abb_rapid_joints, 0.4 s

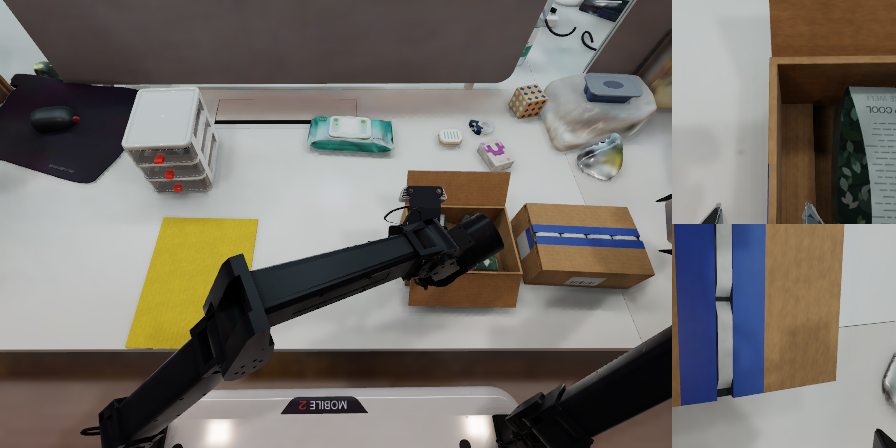R joints -54 124 119 -81 -31 -146, 325 -602 135, 42 26 -87, 90 -2 43, 88. L joints -66 140 128 -56 -40 -56, 330 -150 91, 67 0 -74, -1 -100 -1, 26. Camera 0 -4 704, 50 -1 -86, -1 -100 1
T_ROB_R: MoveAbsJ [-54.2,123.7,118.6,-81.4,-31.4,-146.4], vmax, fine, tool0;
T_ROB_R: g_MoveTo 87.8;
T_ROB_L: MoveAbsJ [-66.0,139.8,128.0,-56.2,-40.1,-56.3], vmax, fine, tool0;
T_ROB_L: g_MoveTo 26.3;

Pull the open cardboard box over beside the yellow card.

T_ROB_R: MoveAbsJ [-55.5,131.4,121.5,-79.7,-28.3,-146.1], vmax, fine, tool0;
T_ROB_L: MoveAbsJ [-64.9,141.2,123.3,-49.4,-38.9,-54.6], vmax, fine, tool0;
T_ROB_L: g_MoveTo 25.7;
